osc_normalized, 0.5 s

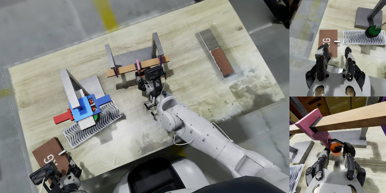R 535 -138 57, 97 16 -21, 10 -96 -26, 41. L 308 260 113, 78 15 -60, 19 -98 0, 49. Camera 219 -15 908, 24 -11 -96, -40 -91 0

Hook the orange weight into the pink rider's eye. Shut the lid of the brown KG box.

[0.001, 0.003, 0.007, 0.000, 0.000, 0.000, 1.00, -0.001, 0.000, -0.002, -0.006, 0.002, 0.005, 0.16]
